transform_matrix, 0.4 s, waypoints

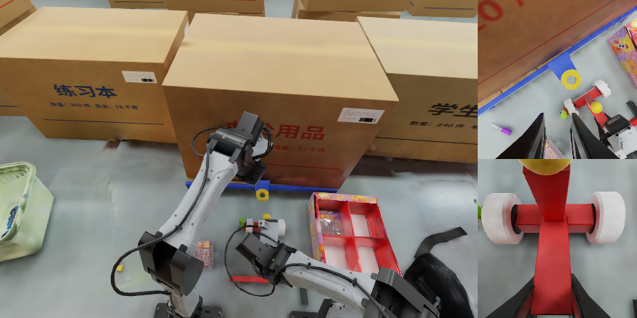R 213 -30 59, 57 -4 -82, 1 -100 5, 28. L 352 35 275, 36 -23 -91, -54 -84 -1, 26. Camera -57 55 863, 62 2 -79, 5 -100 1
right matrix: 0.819 0.007 0.574 0.213 0.036 -0.999 -0.040 -0.030 0.573 0.053 -0.818 0.059; gripper: 0.028
left matrix: 0.760 -0.544 0.356 0.352 -0.495 -0.839 -0.225 0.035 0.421 -0.005 -0.907 0.275; gripper: 0.026

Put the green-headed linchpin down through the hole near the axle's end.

right matrix: 0.769 0.011 0.639 0.227 0.014 -1.000 0.001 -0.017 0.639 0.008 -0.769 0.076; gripper: 0.000
left matrix: 0.761 -0.544 0.355 0.352 -0.495 -0.839 -0.225 0.035 0.420 -0.005 -0.908 0.275
